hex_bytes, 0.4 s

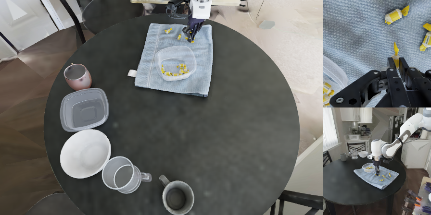R 141 625 686, -5 100 0, 72 4 69, 13. Camera 676, 0 89 45, 100 0 0

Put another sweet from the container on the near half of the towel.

7F980686F7E07F07CCB35
